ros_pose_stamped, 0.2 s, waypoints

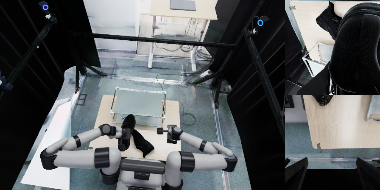R 304 -193 251, 2 -1 -100, 100 -2 2, 89. L 260 114 323, 22 -34 -91, 2 94 -34, 8. Camera -120 5 1418, 55 3 -83, 8 -100 2
right_pose: {position: {x: 0.3042, y: -0.1933, z: 0.2512}, orientation: {x: 0.714, y: 0.700, z: 0.003, w: 0.010}}
right_gripper: {position: 0.0894}
left_pose: {position: {x: 0.2597, y: 0.1136, z: 0.3233}, orientation: {x: -0.008, y: 0.978, z: -0.175, w: 0.109}}
left_gripper: {position: 0.0078}

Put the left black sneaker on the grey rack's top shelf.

left_pose: {position: {x: 0.2956, y: 0.1308, z: 0.3141}, orientation: {x: 0.007, y: 0.980, z: -0.152, w: 0.126}}
left_gripper: {position: 0.0000}
